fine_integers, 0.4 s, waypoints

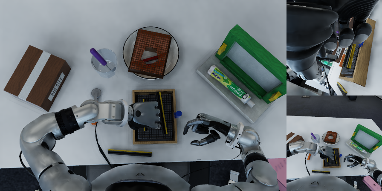R 168 -131 88, -59 81 -8, -79 -59 -16, 26, tips 6 -73 136, 5 -113 136, 13 -74 87, 27 -78 83, 40 -81 75. L 205 -9 64, -5 0 -100, 6 -100 0, 26, tips -4 75 133, -6 115 132, 5 79 82, 19 82 79, 34 82 75. Camera 61 -6 947, 25 1 -97, 4 -100 0
16833,-13077,8849,-17534,7154,14939,2644,613,-7327,13638,462,-11275,13581,1307,-7400,8719,2684,-7803,8256,3984,-8088,7457,20513,-909,6432,-31386,-990,821,2640,-404,7542,13328,-588,11536,13240,497,7877,8209,1936,8236,7918,3393,8245,7525

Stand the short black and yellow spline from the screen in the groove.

16807,-13107,8804,-17534,7175,14954,3033,634,-7390,13613,476,-11199,13562,1307,-7400,8718,2685,-7802,8259,3984,-8088,7456,20186,-869,2707,-31384,-854,695,3113,-402,7548,13326,-584,11516,13236,498,7876,8212,1936,8236,7918,3393,8245,7525
